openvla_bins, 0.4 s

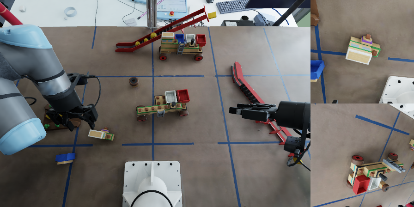R 286 17 464, -65 -10 75, -76 14 -63, 72. L -267 89 477, 5 75 65, 100 -8 2, 72. Camera 699, 1 -32 -95

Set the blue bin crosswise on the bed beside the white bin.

128 128 128 128 128 128 208 63 165 161 103 128 125 209
